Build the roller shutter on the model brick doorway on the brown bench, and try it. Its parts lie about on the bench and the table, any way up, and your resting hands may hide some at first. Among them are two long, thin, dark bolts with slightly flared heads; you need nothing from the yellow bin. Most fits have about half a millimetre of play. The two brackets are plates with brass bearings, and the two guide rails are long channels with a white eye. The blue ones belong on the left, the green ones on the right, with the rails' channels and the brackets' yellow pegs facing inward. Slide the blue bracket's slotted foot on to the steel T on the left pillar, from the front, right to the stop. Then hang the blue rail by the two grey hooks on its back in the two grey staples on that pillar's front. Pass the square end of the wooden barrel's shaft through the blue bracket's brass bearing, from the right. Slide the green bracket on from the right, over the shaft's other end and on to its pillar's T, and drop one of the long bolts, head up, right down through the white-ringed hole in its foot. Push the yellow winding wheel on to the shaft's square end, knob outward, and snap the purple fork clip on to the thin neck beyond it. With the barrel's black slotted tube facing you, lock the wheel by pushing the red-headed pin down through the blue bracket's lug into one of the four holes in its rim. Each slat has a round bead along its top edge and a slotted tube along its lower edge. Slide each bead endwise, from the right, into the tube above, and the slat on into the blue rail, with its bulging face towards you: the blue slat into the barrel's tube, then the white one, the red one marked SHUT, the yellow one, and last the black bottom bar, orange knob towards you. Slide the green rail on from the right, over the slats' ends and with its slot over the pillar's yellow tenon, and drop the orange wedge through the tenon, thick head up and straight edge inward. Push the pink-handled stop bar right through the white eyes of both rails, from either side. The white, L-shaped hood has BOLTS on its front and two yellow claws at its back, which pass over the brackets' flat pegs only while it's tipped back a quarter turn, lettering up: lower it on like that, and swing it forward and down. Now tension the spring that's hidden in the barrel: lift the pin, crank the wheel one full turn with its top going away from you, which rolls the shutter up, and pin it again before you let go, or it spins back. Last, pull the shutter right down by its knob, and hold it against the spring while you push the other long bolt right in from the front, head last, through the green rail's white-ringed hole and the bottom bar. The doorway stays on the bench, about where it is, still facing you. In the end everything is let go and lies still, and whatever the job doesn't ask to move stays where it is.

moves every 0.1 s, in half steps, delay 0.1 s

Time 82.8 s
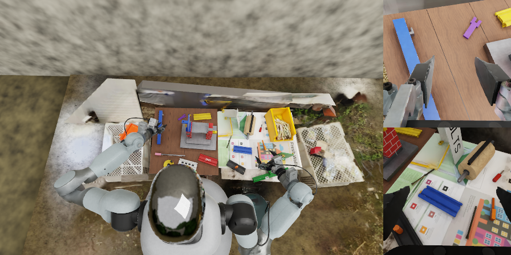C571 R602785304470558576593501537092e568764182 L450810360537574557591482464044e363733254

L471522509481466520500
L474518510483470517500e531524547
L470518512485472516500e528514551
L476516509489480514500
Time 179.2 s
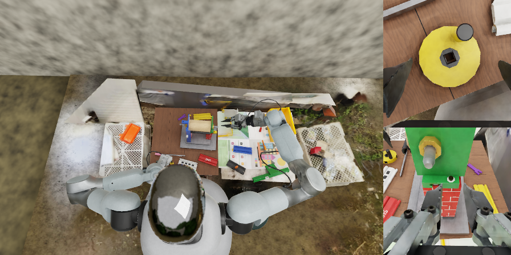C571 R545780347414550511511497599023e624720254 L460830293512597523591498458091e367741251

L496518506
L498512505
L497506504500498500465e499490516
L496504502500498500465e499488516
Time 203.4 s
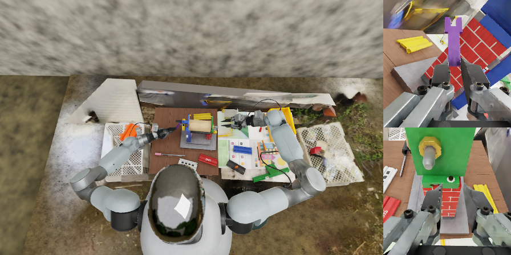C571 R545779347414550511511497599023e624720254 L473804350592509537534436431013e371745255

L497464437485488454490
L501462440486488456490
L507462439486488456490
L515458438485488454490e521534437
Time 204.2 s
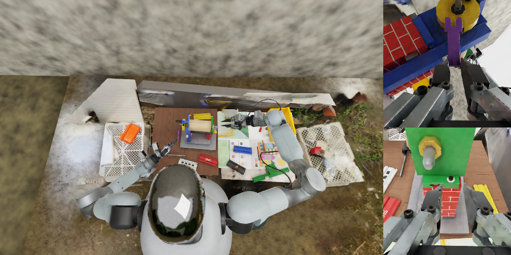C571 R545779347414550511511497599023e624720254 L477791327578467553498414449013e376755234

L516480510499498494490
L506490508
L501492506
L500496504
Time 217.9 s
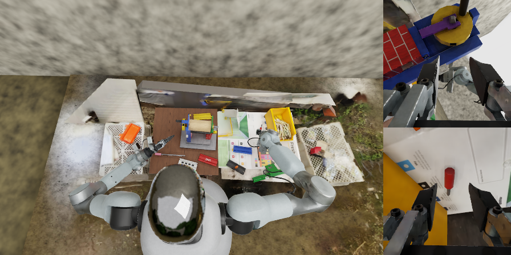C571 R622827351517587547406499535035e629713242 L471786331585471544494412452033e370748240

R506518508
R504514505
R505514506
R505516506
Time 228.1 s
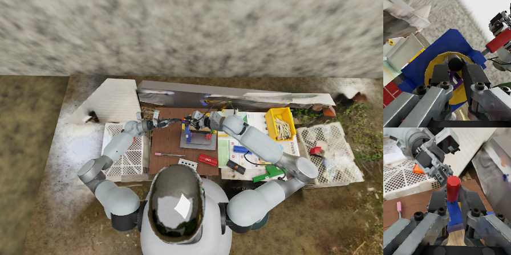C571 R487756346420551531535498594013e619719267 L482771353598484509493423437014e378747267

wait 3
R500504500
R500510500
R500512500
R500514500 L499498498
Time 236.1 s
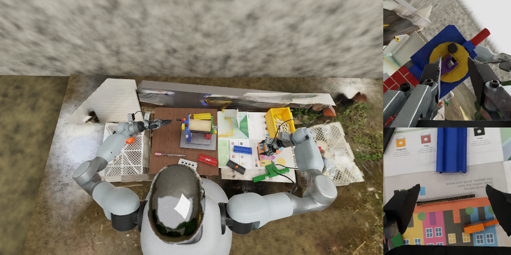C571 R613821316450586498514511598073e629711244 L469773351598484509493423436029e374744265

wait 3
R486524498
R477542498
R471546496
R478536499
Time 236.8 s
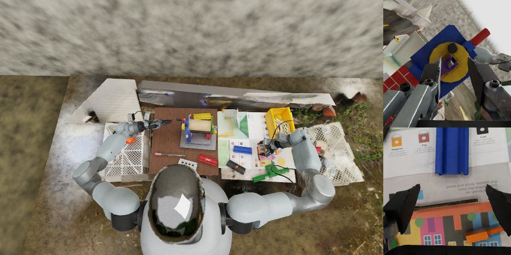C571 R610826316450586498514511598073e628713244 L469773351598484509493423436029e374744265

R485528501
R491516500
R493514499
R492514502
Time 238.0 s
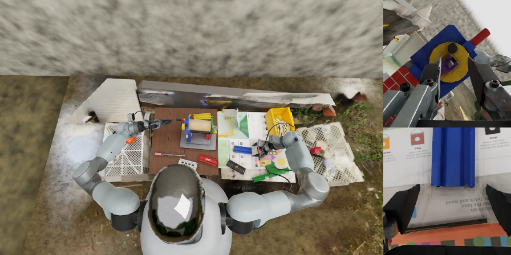C571 R605835316450586498514511598073e626717247 L469773351598484509493423436029e374744265

R501500502500500500464
R500500500500500500472
R498500501500500500488
R498500501500500500488
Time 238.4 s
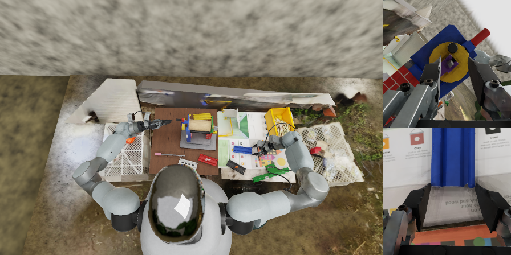C571 R605835316450586498514511598050e627717246 L469773351598484509493423436029e374744265

R498500501500500500488
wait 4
R498474501503500501490
R496448502504500500490
R491424509517500499490
R480414514528500498490
R467426509538498496490
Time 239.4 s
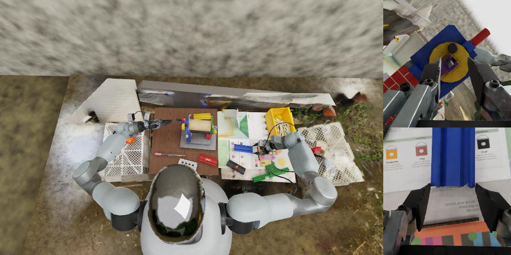C571 R604827316450587502514505599050e629711242 L469773351598484509493423436029e374744265

R454442506546498494490
R447450500547496496490
R446454497545494497490
R448456498547496496490
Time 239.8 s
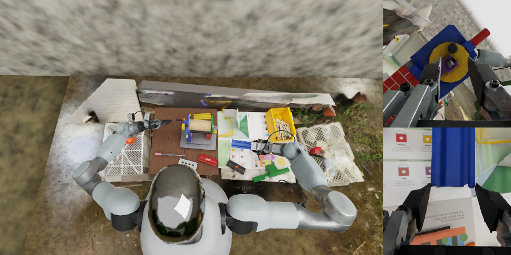C571 R598814321455584531514473595050e631695227 L469773351598484509493423436029e374744265

R448456498547498496490
R449458495544498495490
R452456501544498495490
R454456502545498497490
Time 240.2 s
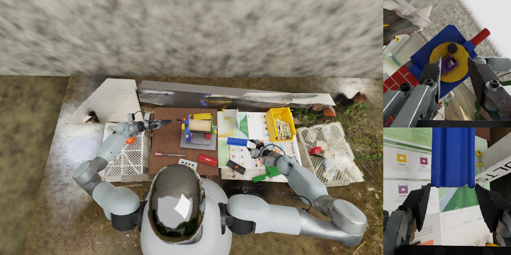C571 R589805323458570558510440579050e630685219 L469773351598484509493423436029e374744265

R454458502545498497490e501490511
R456462501544498495490e502502519
R455460503547498496490
R456460505547498496490
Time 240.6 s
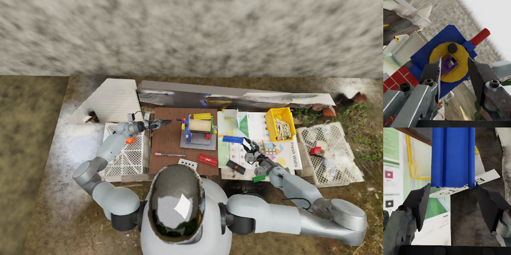C571 R580794326460544580505413550050e630684221 L469773351598484509493423436029e374744265

R457464502544500495490
R458462504545500497490
R456462505547498496490
R460478505531500496490
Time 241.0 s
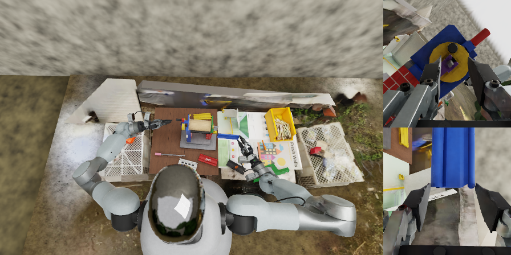C571 R570784328460514590501401516050e631693225 L469773351598484509493423436029e374744265

R460494505514500498490
R469496504506500499490
R475494503504500500490
R487496501
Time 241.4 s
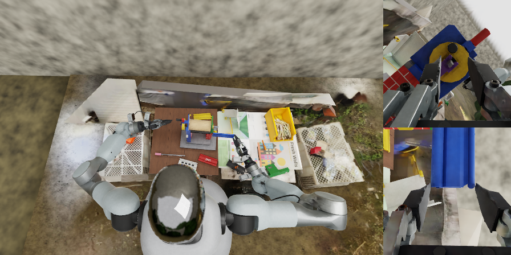C571 R563782329460505592499400505050e631701228 L469773351598484509493423436029e374744265

R496498500
hold
hold
R491498500
R485498501500498500490
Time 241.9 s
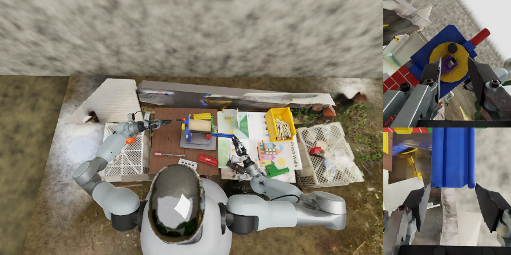C571 R562781329460504592499400504050e631702229 L469773351598484509493423436029e374744265

R485500501
R490500502
R490498502
R493498503
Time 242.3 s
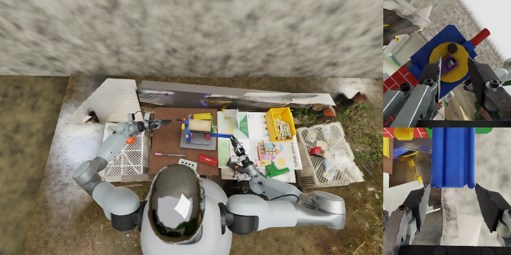C571 R560781329459504591499400504050e631703229 L469773351598484509493423436029e374744265

R490498502
R488498503
R490496502
R488496503
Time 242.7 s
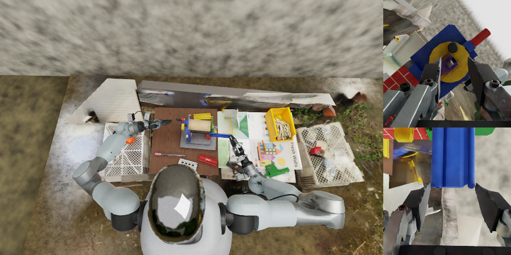C571 R559782329460504591498400504050e631703229 L469773351598484509493423436029e374744265

R484496503
R484496503
R486496502
R485494501
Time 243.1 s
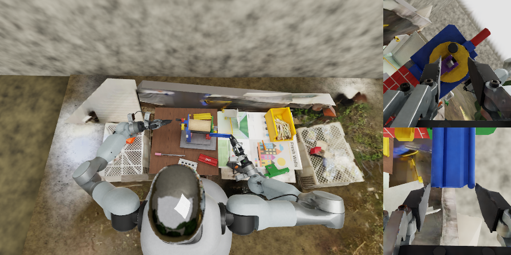C571 R559782329460505592498400504050e631703229 L469773351598484509493423436029e374744265

R485494501
R485494501
R485494501
R485494501
R485494501
R485494501
R485494501
R485494501
R485494501
R485494501
R485494501
R494494501
R502494499
R508494498
R515496499
R513500500
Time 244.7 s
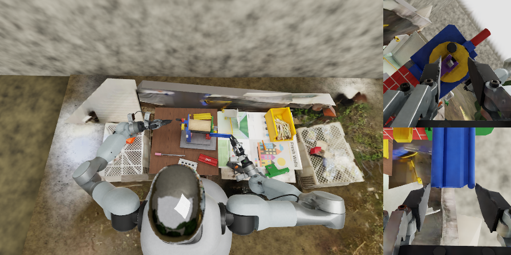C571 R559781329459504591499400504051e631703229 L469773351598484509493423436029e374744265

R508500503
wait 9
R498498501
R496496500
R491496500
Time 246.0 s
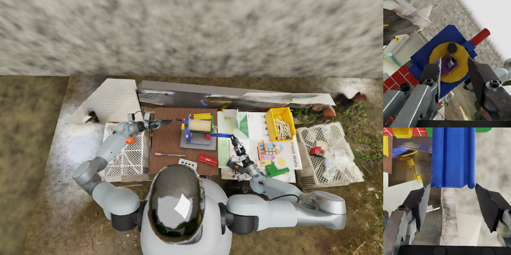C571 R561781329459504591499400504051e631702229 L469773351598484509493423436029e374744265

R487498501
R491498500
R489498501
R487498501
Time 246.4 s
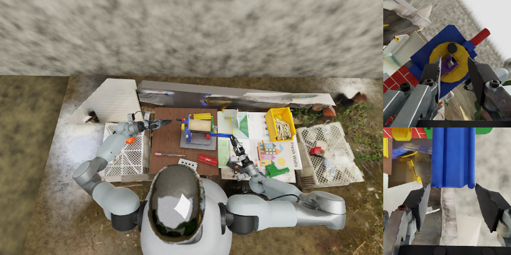C571 R560781329459504591499400504051e631702229 L469773351598484509493423436029e374744265

R487498501
R487498500
R487498500
R489498501
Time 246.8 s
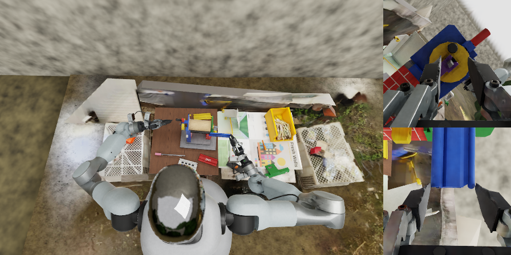C571 R558781329459504591499400504051e631703229 L469773351598484509493423436029e374744265

R493498499
R496498500
R496498500
R496500500
R496500500
hold
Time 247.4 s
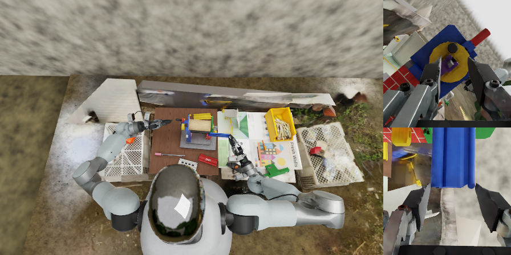C571 R557781329459504591499400504051e631703229 L469773351598484509493423436029e374744265

hold
hold
R472500502
R449500504
R436498506
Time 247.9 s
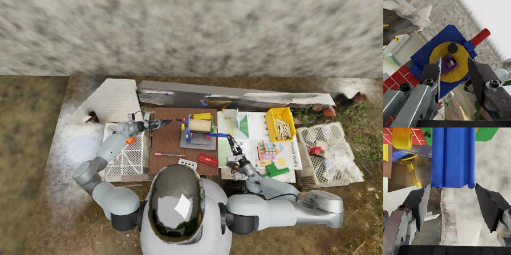C571 R554781330460504591498400504051e631706230 L469773351598484509493423436029e374744265

R437498507
R436498506
R443496505
R461496503
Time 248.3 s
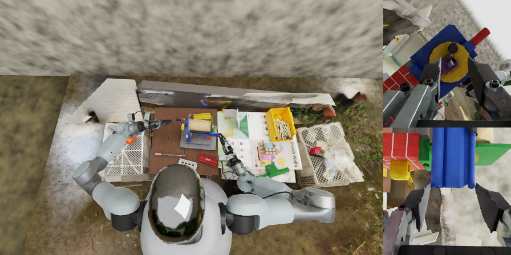C571 R543781331460504591498400504051e630712233 L469773351598484509493423436029e374744265

R468498502
R470500503
R470500501e494524496
R476498500e495522494
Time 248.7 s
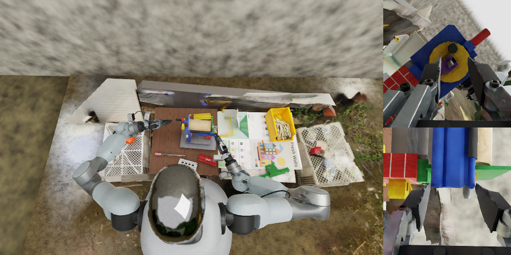C571 R536781332459504591499400504051e628717235 L469773351598484509493423436029e374744265

R485500501
R487500501
R489500501
R489500501
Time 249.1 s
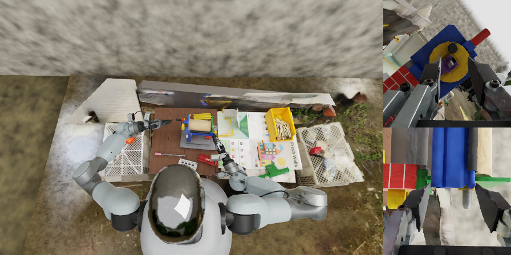C571 R532781332459504591499400504051e627721234 L469773351598484509493423436029e374744265

R489500501
R487500500
R487498501
R491498500
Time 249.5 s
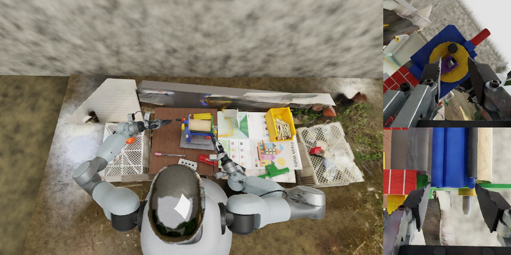C571 R530781332459504591499400504051e627722235 L469773351598484509493423436029e374744265

R496500500e499506487
Re499506487
hold
hold
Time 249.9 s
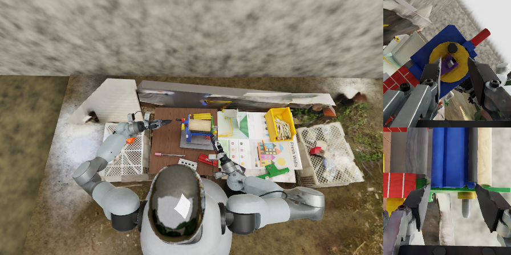C571 R529781332459504591499400504051e626724234 L469773351598484509493423436029e374744265

hold
R500500500498500501514
R500500500498500501507
hold
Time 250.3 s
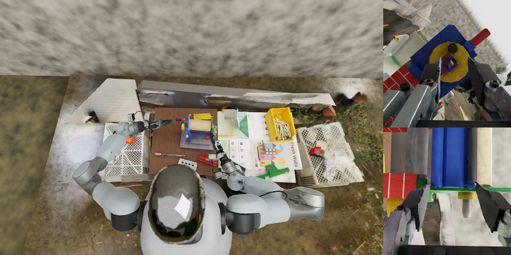C571 R529781332459504591499400504052e626724234 L469773351598484509493423436029e374744265

hold
hold
hold
R514500498
R529500495
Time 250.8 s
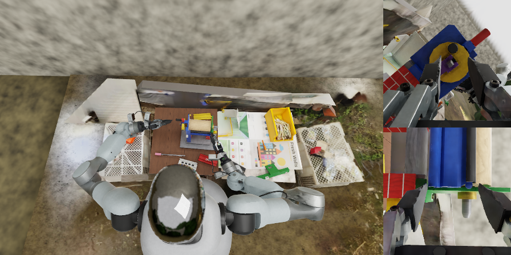C571 R529781332459504591499400504057e626723234 L469773351598484509493423436029e374744265

R522518501
R509534505
R503534505
R502528504
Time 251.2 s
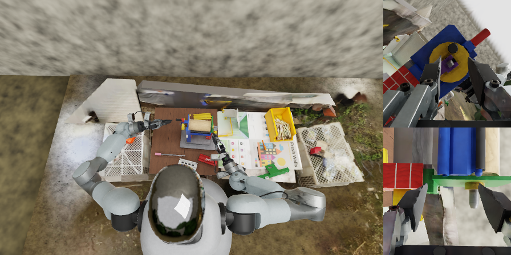C571 R533783333459504591499400504057e627723233 L469773351598484509493423436029e374744265

R501518502e493518490
R493510499e495518489
R489504501
R487502501
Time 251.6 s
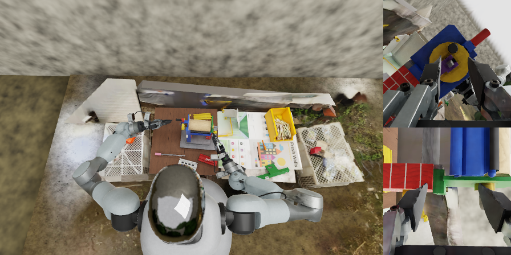C571 R532787333459505591499400505057e626726232 L469773351598484509493423436029e374744265

R492500502
R492500502
R489498501
R487498501
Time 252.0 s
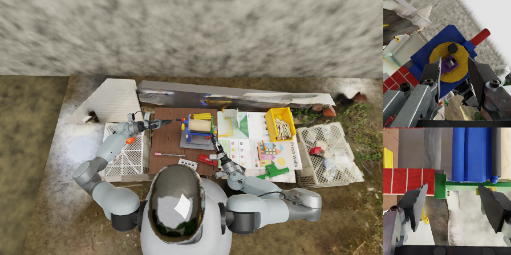C571 R530788333459505591499400505057e625727232 L469773351598484509493423436029e374744265

R487498501
R492498502e496512491
R496500500e497508488
hold
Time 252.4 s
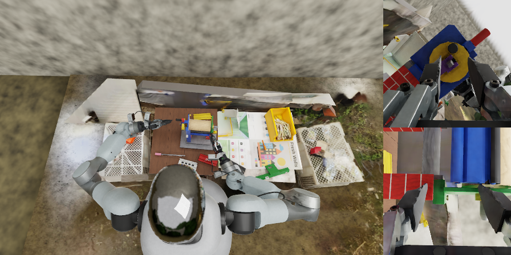C571 R529787334459505591499400505057e624729232 L469773351598484509493423436029e374744265

hold
hold
R543492482
R586484466
R569492477
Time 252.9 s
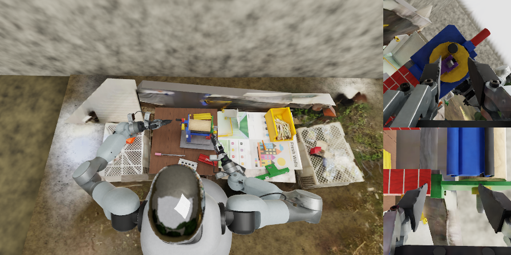C571 R534786331459504591500400504057e625726230 L469773351598484509493423436029e374744265

R519498493
hold
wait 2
R494508492490502502506
R489516481478502504506
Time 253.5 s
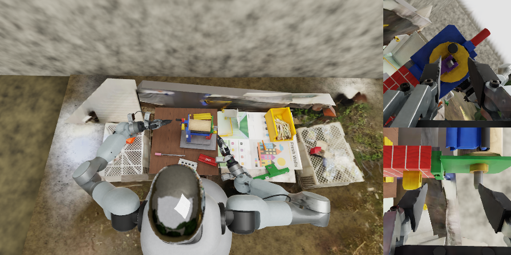C571 R539786329459506591499400506058e628719228 L469773351598484509493423436029e374744265

R481526469465502505505
R478532462458504509500
R472530458456504510500
R473530457456504510500
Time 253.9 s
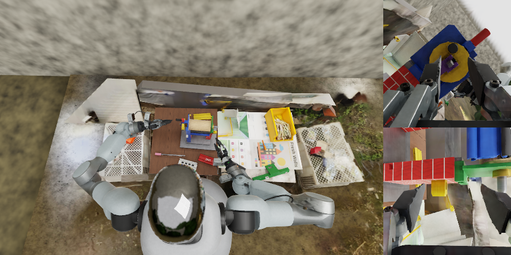C571 R536793323461528588505405532062e629714228 L469773351598484509493423436029e374744265

R473526462458504509500
R476524467458502509500
R476524467458502509500
R477524469460504508500
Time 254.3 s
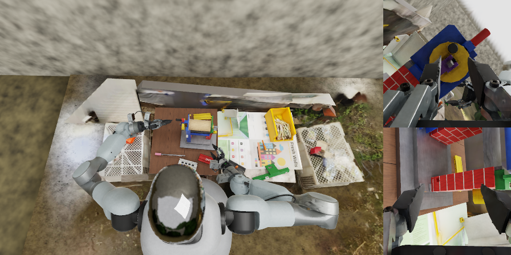C571 R531801314461553575512422562062e630711228 L469773351598484509493423436029e374744265

R476526467460504508500
R474526468458504509500
R477526469458504509500e496526500
R476526472460504508500e492532502
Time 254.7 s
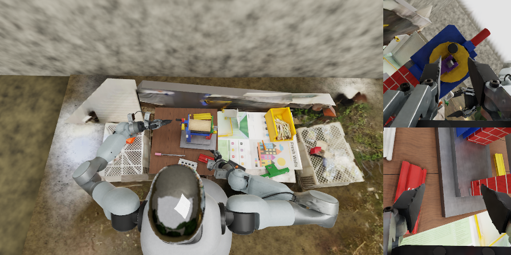C571 R526808305459573555518447583062e630712229 L469773351598484509493423436029e374744265

R479530470460504508500
R480532472458504509500
R484532475460506508500
R482532475459506506500
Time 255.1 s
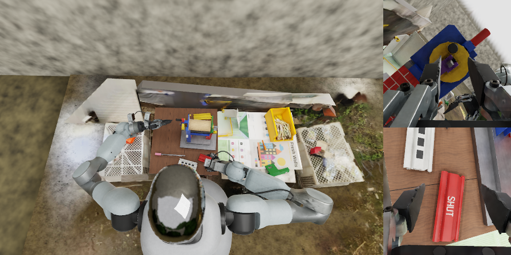C571 R520814297454583530523478595062e628719232 L469773351598484509493423436029e374744265

R484532475460504505500
R486526484468504506500
R495522489476504505500
R497518493483504501500
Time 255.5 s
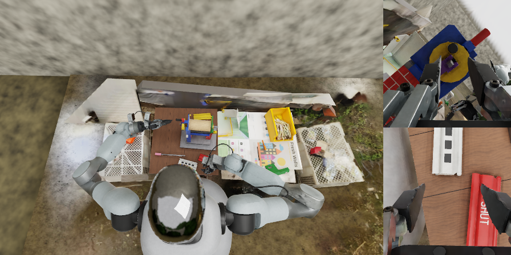C571 R516819290450586508526505596062e625727236 L469773351598484509493423436029e374744265

R501510497491502500500
hold
R504502503
hold
